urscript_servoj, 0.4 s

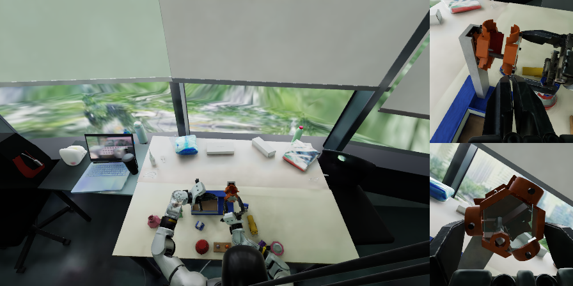R joints -40 -19 51 -1 3 18 -44, 383 5 155, 95 19 23, 5 -86 50, 67. L joints -65 59 -32 25 -49 24 -65, 371 94 208, 31 -89 -35, -95 -32 0, 0. Camera -73 66 1016, 70 4 -71, 6 -100 0
servoj([-0.6989, -0.3401, 0.8897, -0.0220, 0.0542, 0.3179, -0.7643]) # right
rq_move(45) # right
servoj([-1.1298, 1.0234, -0.5624, 0.4303, -0.8524, 0.4150, -1.1336]) # left
rq_move(255) # left

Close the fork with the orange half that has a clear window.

servoj([-0.7260, -0.3260, 0.8721, 0.0118, 0.0680, 0.3138, -0.7460]) # right
rq_move(172) # right
